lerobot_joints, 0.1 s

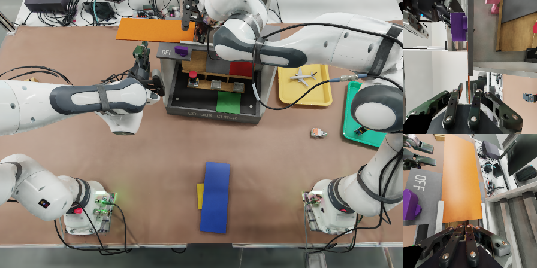R joints 27 26 21 -84 -19 139 -31, 589 39 358, 40 31 -86, 92 -13 38, 0. L joints -36 -12 -8 -151 136 123 -65, 511 234 362, 99 -13 0, 0 0 -100, 30. Camera -88 16 1042, 35 1 -94, 0 -100 -1
{"right_j1.pos": 27.0, "right_j2.pos": 26.1, "right_j3.pos": 21.4, "right_j4.pos": -83.8, "right_j5.pos": -19.0, "right_j6.pos": 138.9, "right_j7.pos": -31.4, "right_grip.pos": 0, "left_j1.pos": -35.7, "left_j2.pos": -12.0, "left_j3.pos": -7.7, "left_j4.pos": -150.8, "left_j5.pos": 135.8, "left_j6.pos": 123.1, "left_j7.pos": -65.2, "left_grip.pos": 36}

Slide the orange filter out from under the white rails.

{"right_j1.pos": 27.2, "right_j2.pos": 26.6, "right_j3.pos": 22.0, "right_j4.pos": -81.2, "right_j5.pos": -18.3, "right_j6.pos": 136.9, "right_j7.pos": -32.3, "right_grip.pos": 0, "left_j1.pos": -35.7, "left_j2.pos": -12.0, "left_j3.pos": -7.7, "left_j4.pos": -150.8, "left_j5.pos": 135.8, "left_j6.pos": 123.1, "left_j7.pos": -65.2, "left_grip.pos": 36}
